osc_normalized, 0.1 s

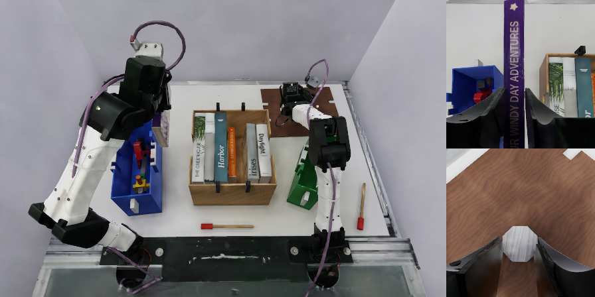R 591 -336 43, 65 -60 -47, -68 -73 -1, 32. L 329 181 401, 88 4 -48, 3 -100 -2, 22. Camera -162 15 944, 51 -1 -86, -1 -100 0

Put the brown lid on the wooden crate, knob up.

[0.000, 0.000, 0.000, 0.000, 0.000, 0.000, 1.00, -0.002, -0.067, -0.009, 0.004, -0.006, -0.005, 1.00]
